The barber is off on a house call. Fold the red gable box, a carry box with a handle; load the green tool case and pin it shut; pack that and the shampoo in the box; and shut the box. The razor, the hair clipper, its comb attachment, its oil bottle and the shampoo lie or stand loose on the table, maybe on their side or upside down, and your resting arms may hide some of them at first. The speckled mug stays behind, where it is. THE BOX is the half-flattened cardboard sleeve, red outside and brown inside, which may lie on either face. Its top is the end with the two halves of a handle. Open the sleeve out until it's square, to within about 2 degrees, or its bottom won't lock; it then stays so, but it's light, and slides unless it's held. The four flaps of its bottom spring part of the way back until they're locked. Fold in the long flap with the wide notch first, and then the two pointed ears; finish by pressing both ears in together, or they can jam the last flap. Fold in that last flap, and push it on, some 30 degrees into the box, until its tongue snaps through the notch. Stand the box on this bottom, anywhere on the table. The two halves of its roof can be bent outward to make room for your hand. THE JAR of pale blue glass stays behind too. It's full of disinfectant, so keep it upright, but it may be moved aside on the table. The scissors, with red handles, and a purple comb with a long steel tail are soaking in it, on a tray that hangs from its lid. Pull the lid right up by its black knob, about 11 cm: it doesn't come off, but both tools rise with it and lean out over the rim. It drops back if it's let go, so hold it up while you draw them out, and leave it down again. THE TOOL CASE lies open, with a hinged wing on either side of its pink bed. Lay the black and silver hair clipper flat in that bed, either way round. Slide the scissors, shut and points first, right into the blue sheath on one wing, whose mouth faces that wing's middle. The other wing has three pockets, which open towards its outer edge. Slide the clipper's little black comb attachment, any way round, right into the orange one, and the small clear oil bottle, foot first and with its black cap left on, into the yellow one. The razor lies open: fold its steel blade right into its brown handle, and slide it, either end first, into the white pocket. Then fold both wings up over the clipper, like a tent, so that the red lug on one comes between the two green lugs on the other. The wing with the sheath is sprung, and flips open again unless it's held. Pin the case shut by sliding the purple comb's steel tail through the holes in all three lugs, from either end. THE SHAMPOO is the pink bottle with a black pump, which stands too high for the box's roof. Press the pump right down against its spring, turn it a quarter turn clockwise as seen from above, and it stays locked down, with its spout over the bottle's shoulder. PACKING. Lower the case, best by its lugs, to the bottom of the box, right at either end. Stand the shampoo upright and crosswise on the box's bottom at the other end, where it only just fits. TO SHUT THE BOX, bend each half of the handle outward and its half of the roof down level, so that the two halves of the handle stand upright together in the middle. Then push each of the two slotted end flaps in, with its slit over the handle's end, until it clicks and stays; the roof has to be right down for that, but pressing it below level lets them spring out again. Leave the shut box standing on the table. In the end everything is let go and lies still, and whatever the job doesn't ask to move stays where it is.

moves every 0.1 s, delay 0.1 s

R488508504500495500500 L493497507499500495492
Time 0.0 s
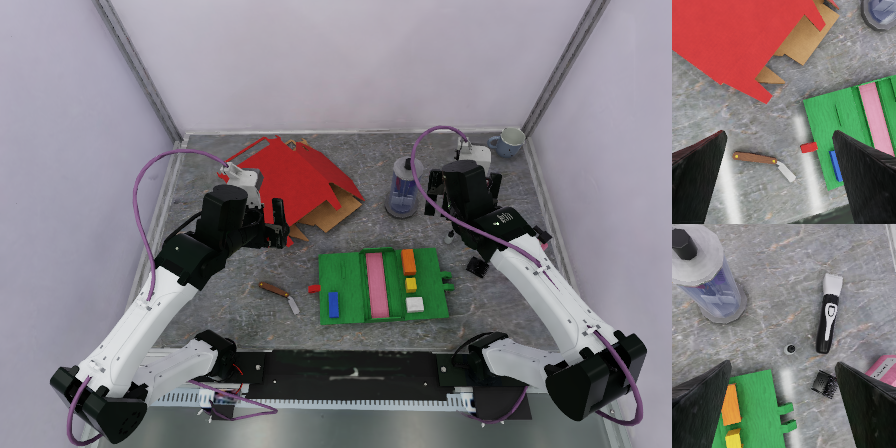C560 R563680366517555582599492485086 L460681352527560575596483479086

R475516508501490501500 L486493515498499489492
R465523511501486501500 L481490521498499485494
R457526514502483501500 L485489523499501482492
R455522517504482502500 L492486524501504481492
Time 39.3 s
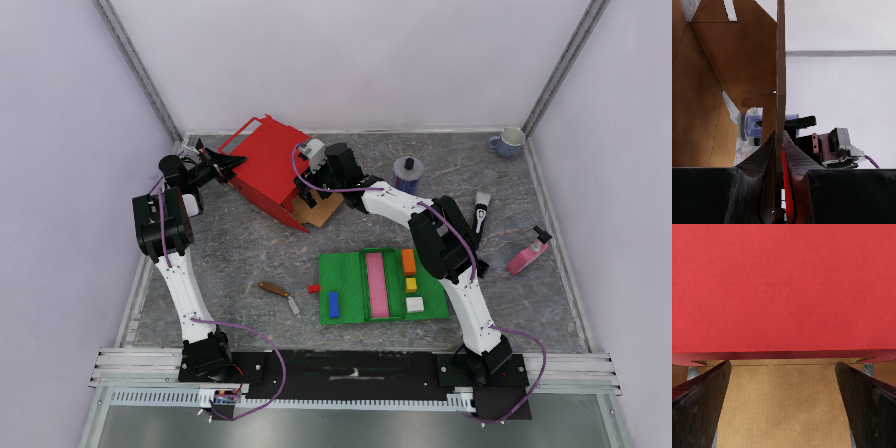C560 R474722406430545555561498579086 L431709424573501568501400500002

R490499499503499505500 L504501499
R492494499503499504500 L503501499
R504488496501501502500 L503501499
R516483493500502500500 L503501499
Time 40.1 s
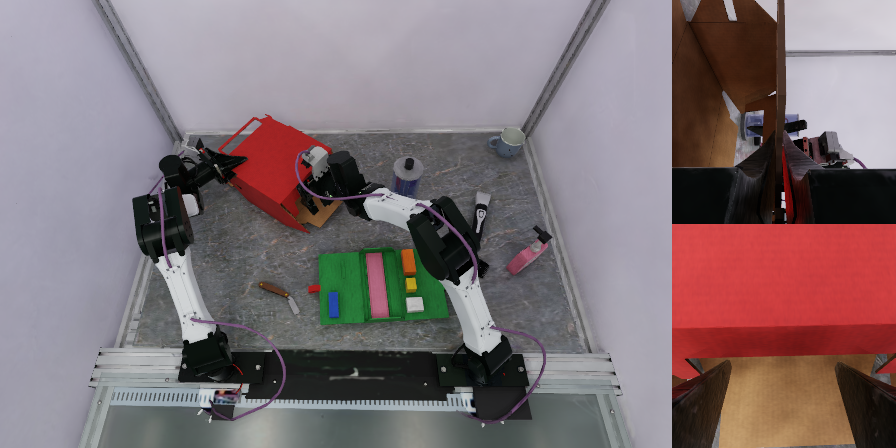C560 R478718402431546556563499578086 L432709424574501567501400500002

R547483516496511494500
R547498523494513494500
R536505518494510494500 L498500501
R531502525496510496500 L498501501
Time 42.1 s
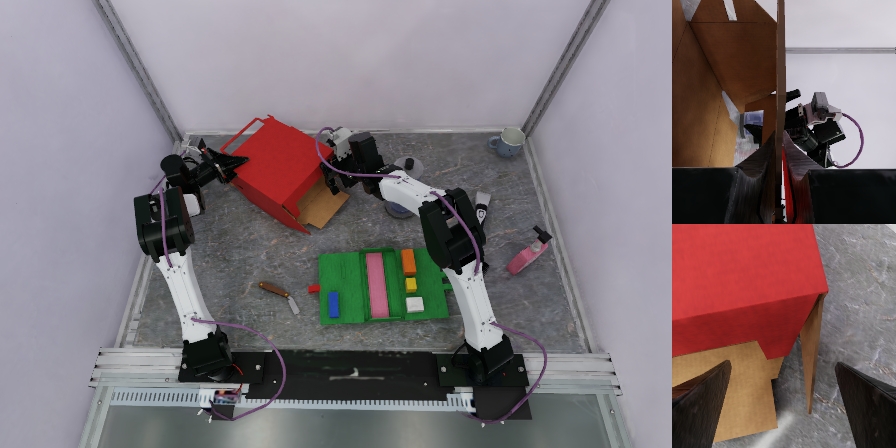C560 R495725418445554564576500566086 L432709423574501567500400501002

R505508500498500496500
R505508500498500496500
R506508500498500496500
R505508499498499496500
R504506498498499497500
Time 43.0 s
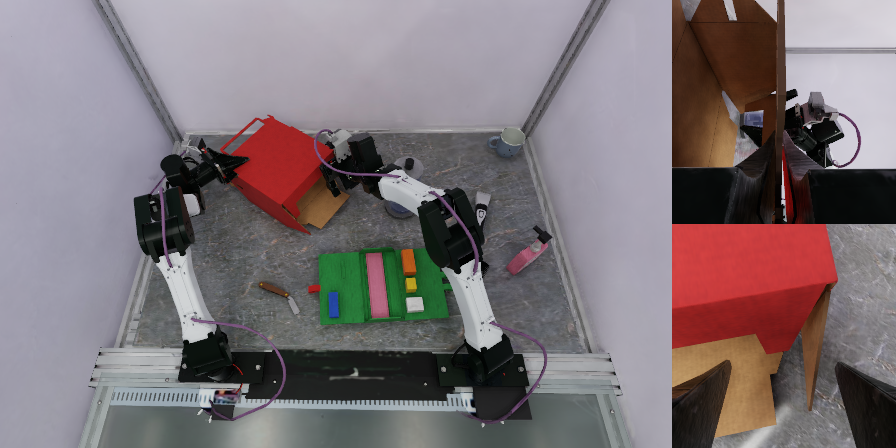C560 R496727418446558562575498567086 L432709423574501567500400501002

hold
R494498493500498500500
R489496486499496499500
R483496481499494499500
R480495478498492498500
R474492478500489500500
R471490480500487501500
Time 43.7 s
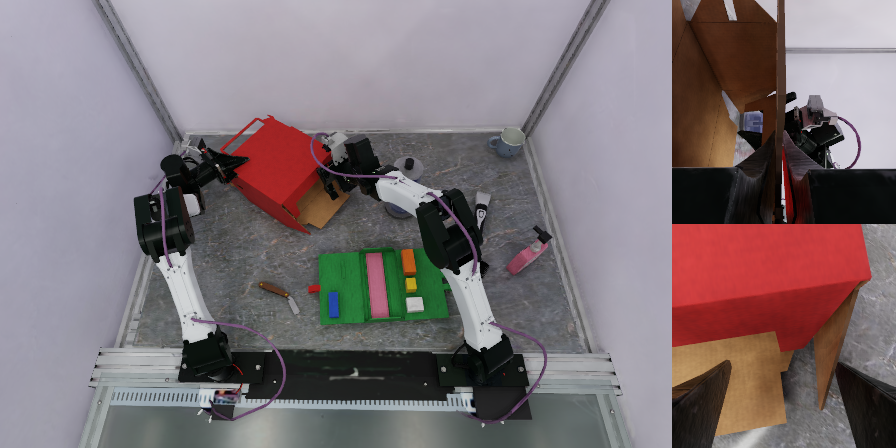C560 R492729414445560558571498570086 L432710423574501567500400501002

R470487487502487503500
R467486491502486504500
R472491492502488504500
R478497490500490503500
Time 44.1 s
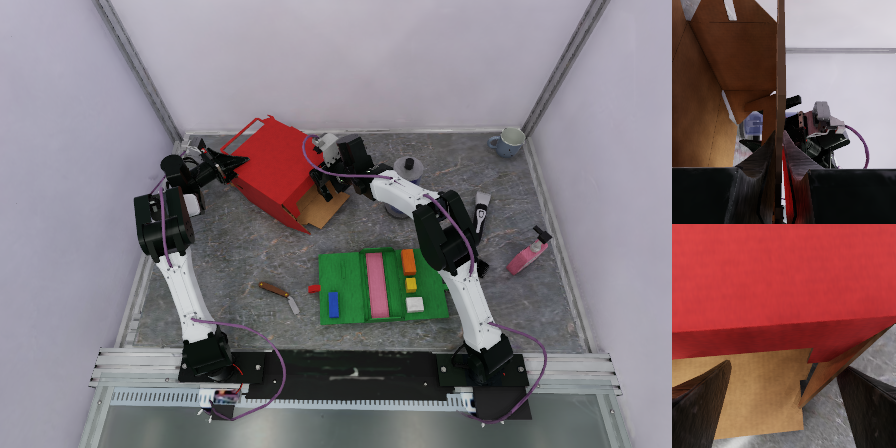C560 R488726413441559555566496575086 L432710424574501567500400501002

R483490486500491504500
R485482484499492504500
R489475479499492504500
R492467473499493505500
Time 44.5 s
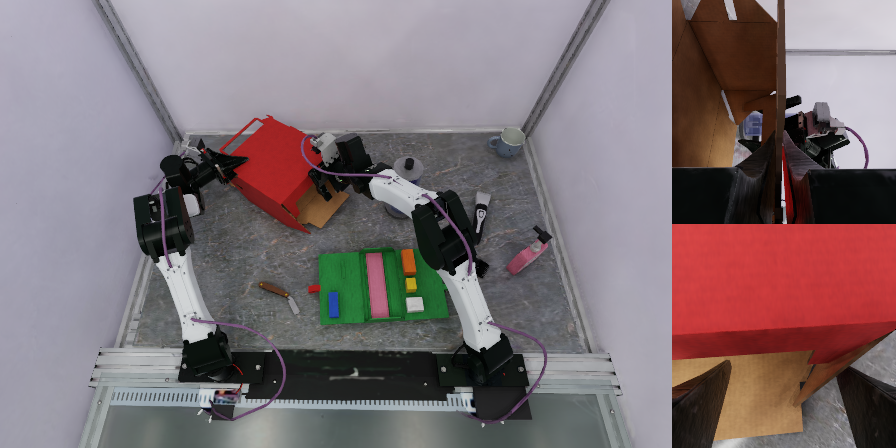C560 R488726413441559555565495575086 L432710424574501567500400501002

R496459462498493503500
R500452453497493502500
R495452448497497501500
R490458445497500500500
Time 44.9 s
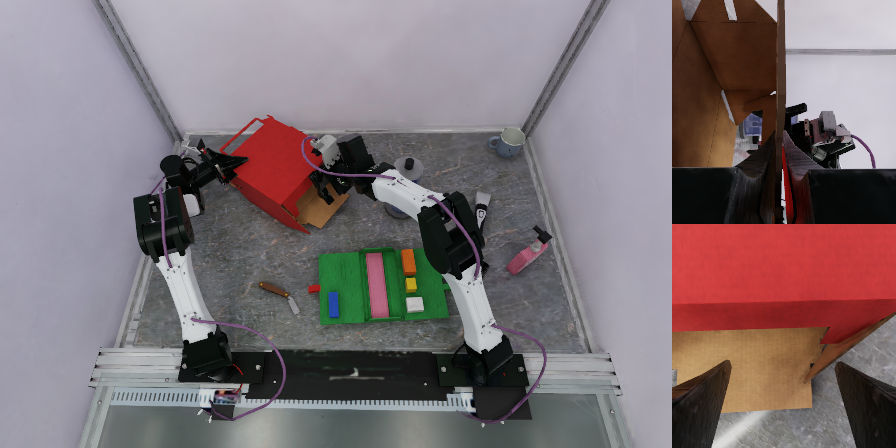C560 R488718405440561551562496578086 L432710423574501567500400501002

R490473453497502499500
R488487455496506499500
R487494458497510500500
R490496462497512500500
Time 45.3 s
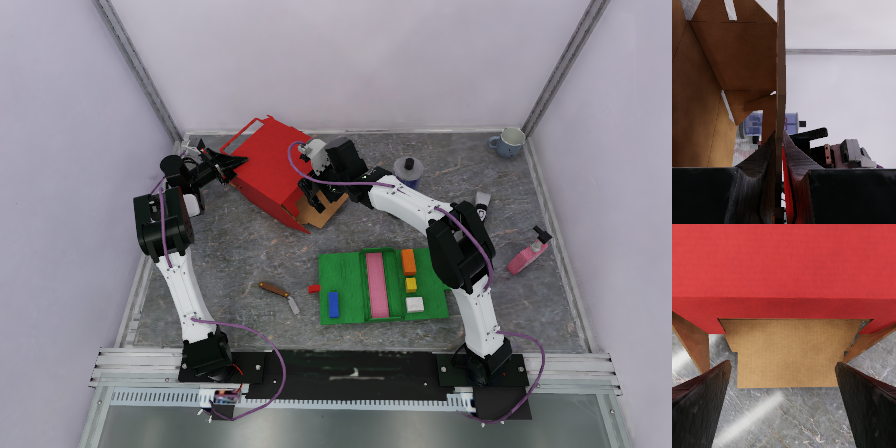C560 R482714392441563550563497578086 L432710423574501567500400501002

R484492462499513502500
R480487465501514503500
R488485477502513504500
R493495489503511505500
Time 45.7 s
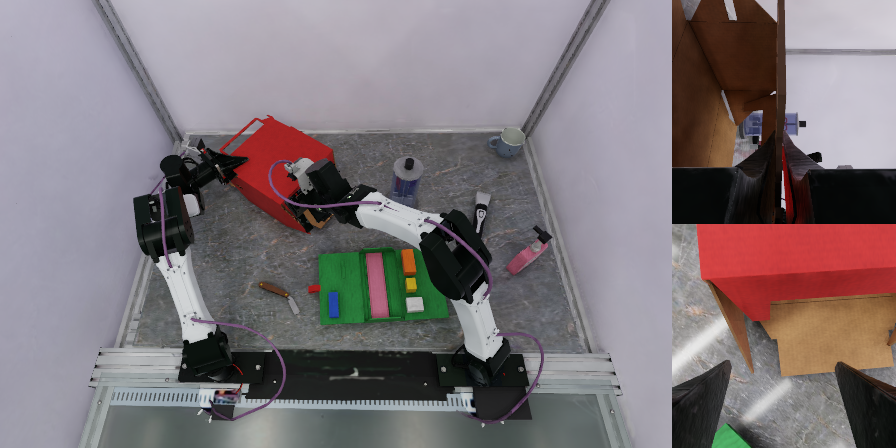C560 R475716380447566553568497573086 L432710423574501567500400501002

R500504500503509505500
R502509505503508505500
R501509506502507504500
R499510506502506504500
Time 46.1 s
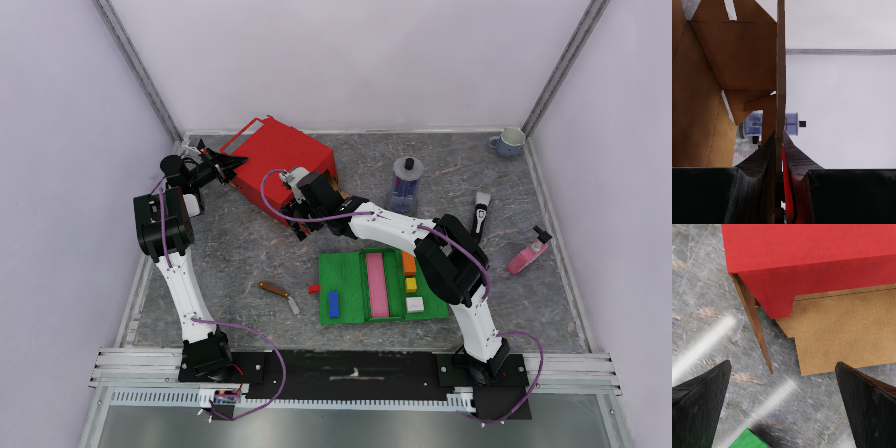C560 R474719379448565556571496570086 L432710423574501567500400501002

R499513505501505503500
R500518503500504502500
R502520501499504501500
R502519500499503501500
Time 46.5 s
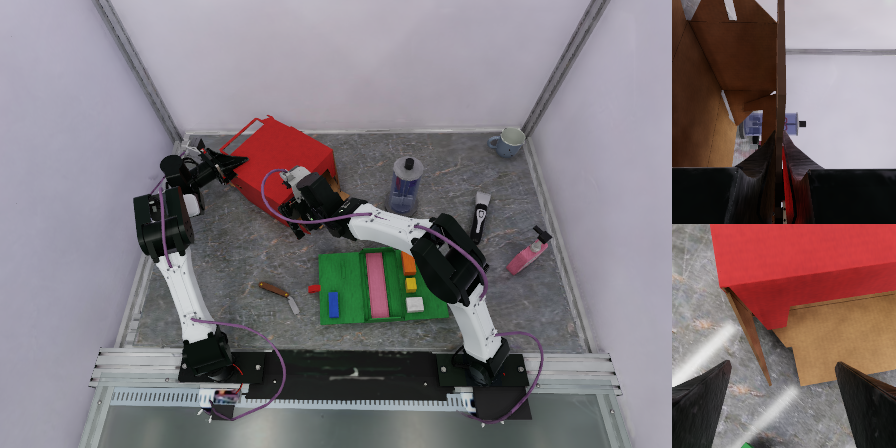C560 R473721380448563558573497568086 L432710423574501567500400501002

R502517500500503501500
R502516501500503502500
R502513500500503501500
R503511500499503501500
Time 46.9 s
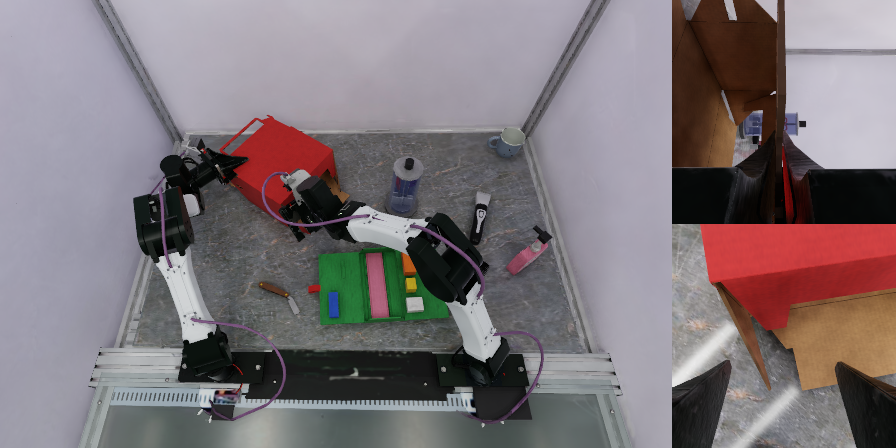C560 R473724381449563558573497568086 L432710423574501567500400501002

R503508499499503501500
R503507499499503501500
R503506499500503501500
R503506499500503501500
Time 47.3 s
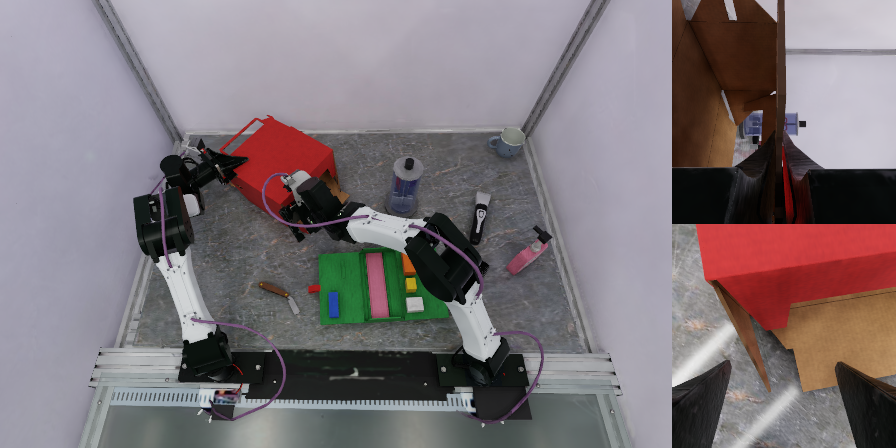C560 R473724381449563559574497568086 L432710423574501567500400501002

R503506499
R502504500
hold
hold
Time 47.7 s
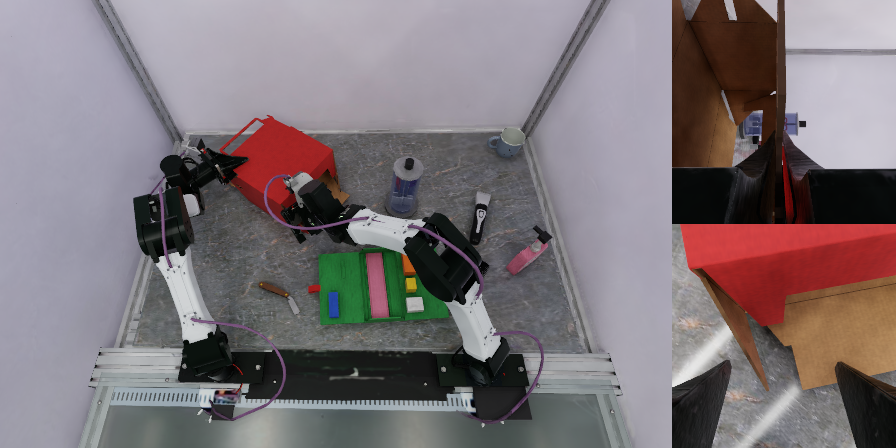C560 R474726381450563560575497566086 L432710423574501567500400501002

hold
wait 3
R504503506500498500500
R507505512500496500500
R507506518501494501500
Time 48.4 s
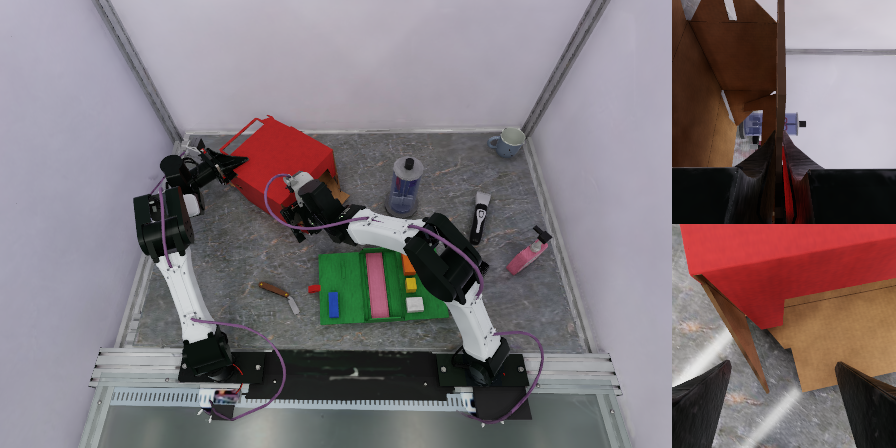C560 R474726381450562560575498566086 L432710423574501567500400501002

R508507522501492501500
R504505521501491501500
R499501519502490502500
R495495519503489503500
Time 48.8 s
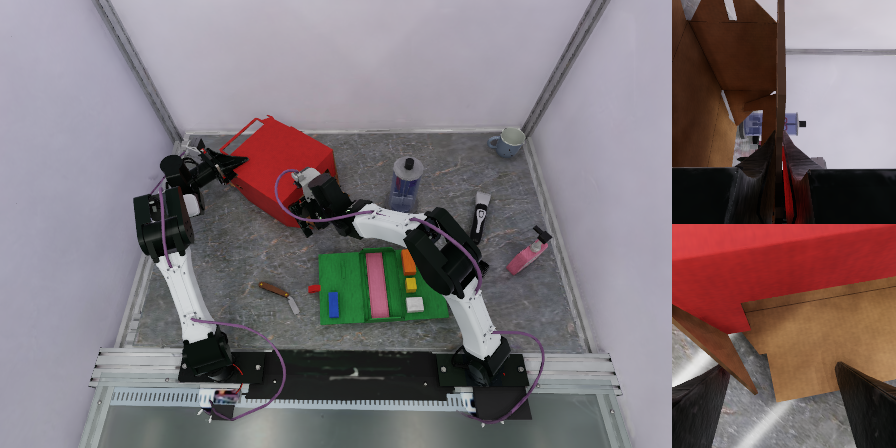C560 R478731387448563557573499568086 L432710423574501567500400501002

R491489522505489504500
R489485523505489504500
R489484524506490504500
R489484518505492504500
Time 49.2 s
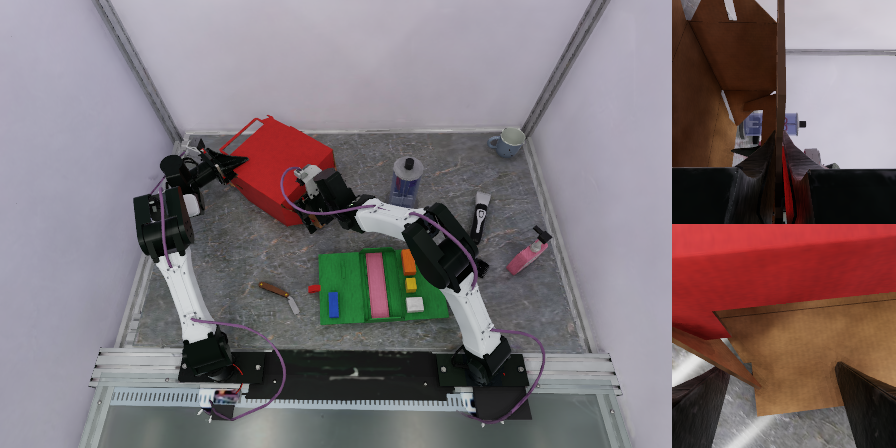C560 R478732391443562553568499574086 L432710424574501567500400501002

R490484517505493504500
R490484516505493504500
R490484517505493503500
R490484517504493503500
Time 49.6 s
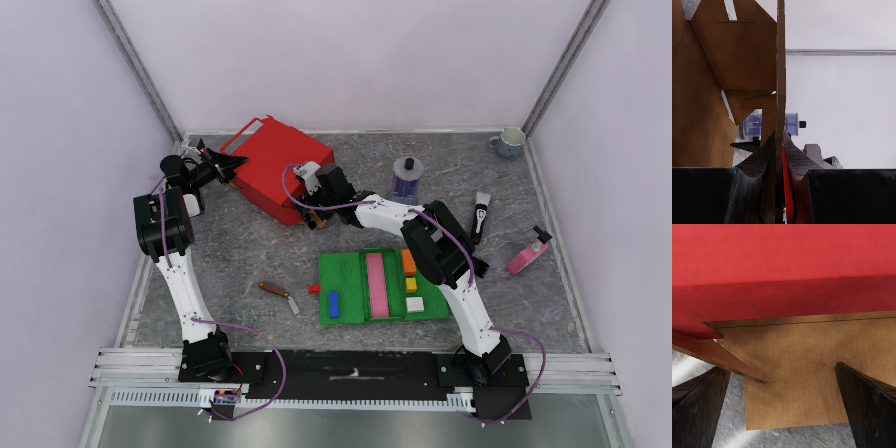C560 R477732394440561552565499576086 L432710424574501567500400501002

R490484517504494503500
R490484516504494503500
R491484514504495503500
R492484511504496503500
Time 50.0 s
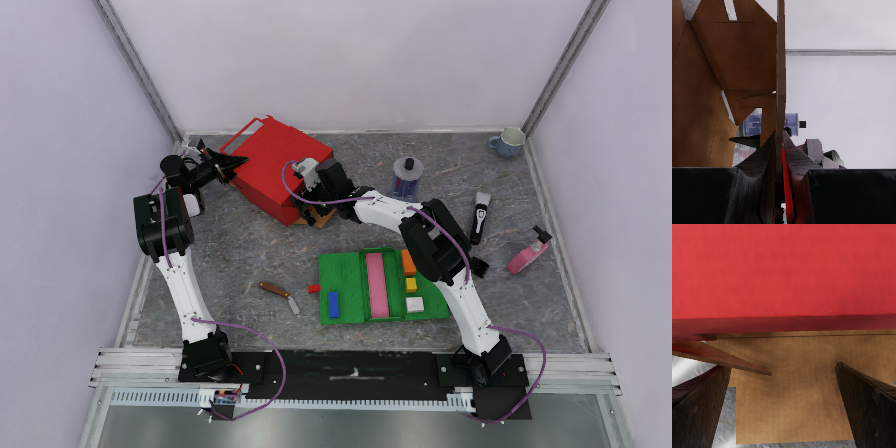C560 R475732397438560550562499579086 L432710424574501567500400501002

R494484509504496503500
R494484509503497503500
R494484509503497503500
R494484509503497503500
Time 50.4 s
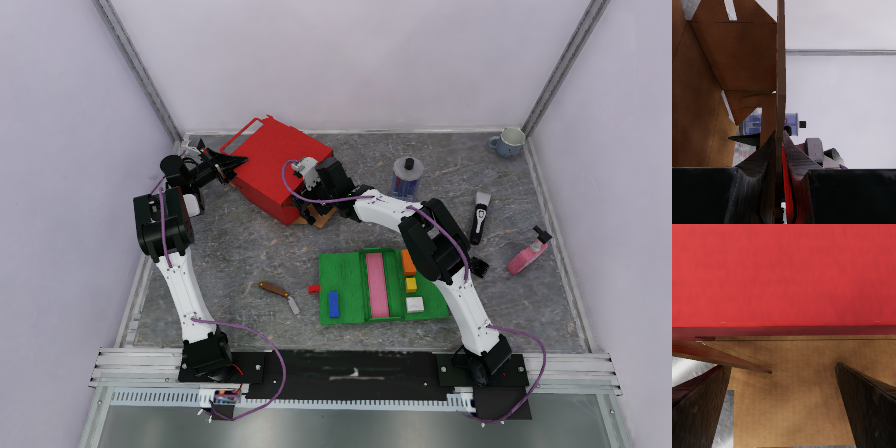C560 R475732397437560549561499579086 L432710424574501567500400501002

R495485507504498503500
R497488504503498502500
R498493501
R498494501
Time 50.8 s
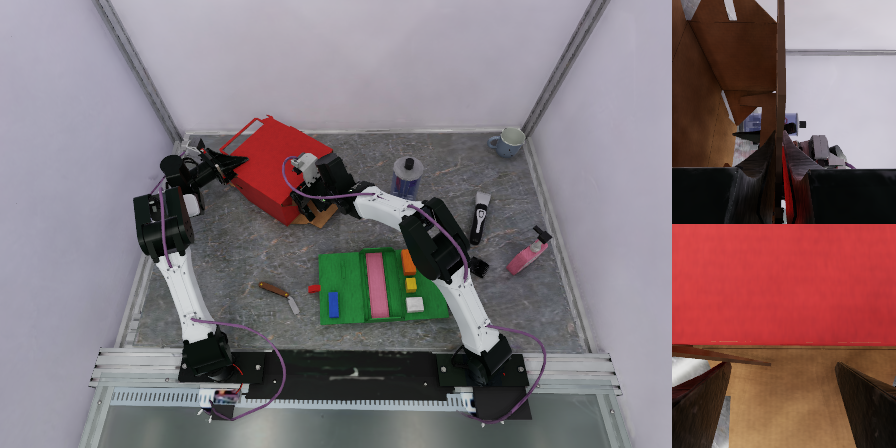C560 R474729399435558549560498580086 L432710424574501567500400501002

R498494501
R498495501
R498495501
R498495501
R498495501
R498495501
R499496501
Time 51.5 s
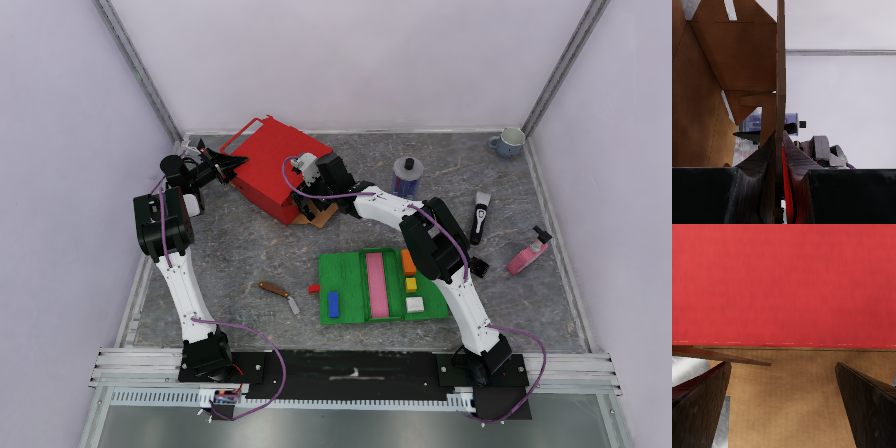C560 R474729399435558549559498581086 L432710424574501567500400501002

R499497500
R499497500
R499498500
R500498500
R499498500
R500498500
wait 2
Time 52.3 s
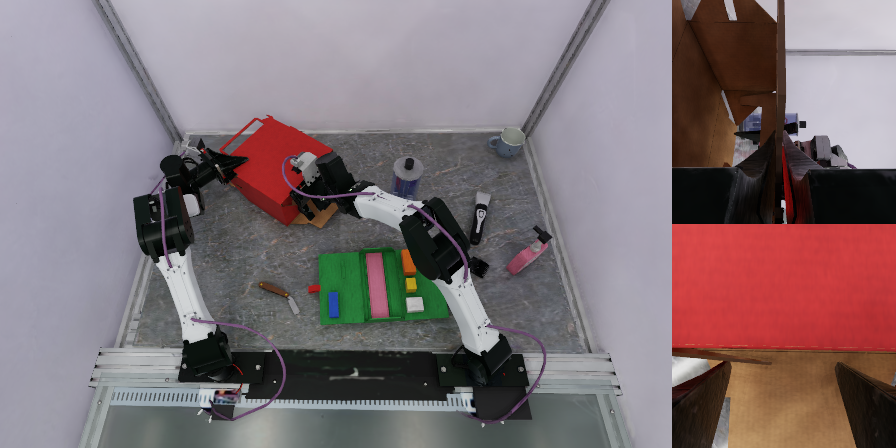C560 R474728400435557549559498581086 L432710424574501567500400501002

hold
R503493499
R505487499
R509481498
R512476497500501500500
R518474494
R524478490
R532491486495500496500
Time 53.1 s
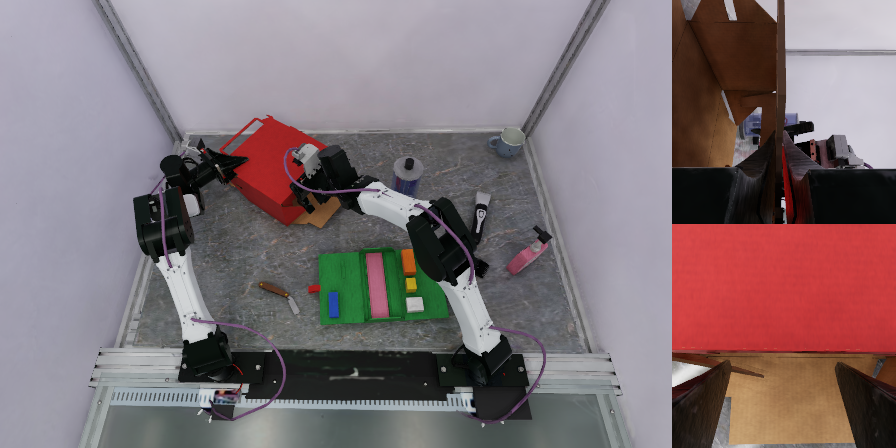C560 R475716401433551553560496580086 L432710424574501567500400501002

R538504484493500495500
R543517489492499494500
R546525493492499493500
R542528505493498494500
